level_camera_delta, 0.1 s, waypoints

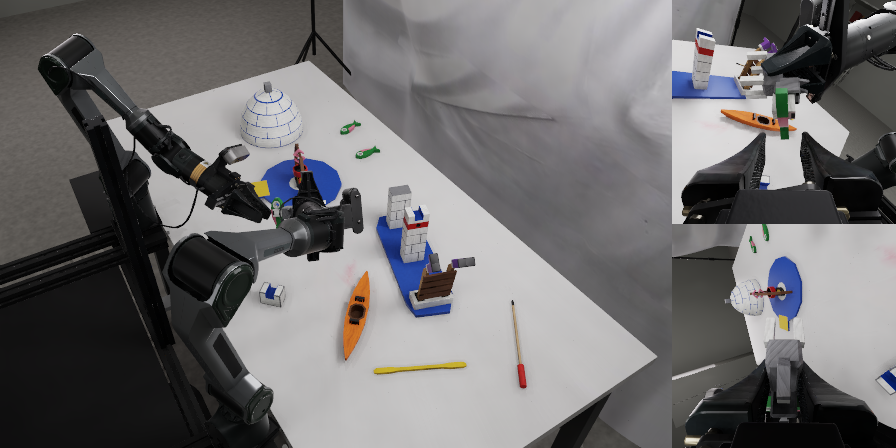R -64 791 874, -20 55 81, 6 83 -55, 24. L -154 806 884, 82 30 -48, -31 -47 -82, 32. Camera 1009, 0 69 73, 100 0 0

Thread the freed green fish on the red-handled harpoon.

R498500499500499501489 L497503498498501500499
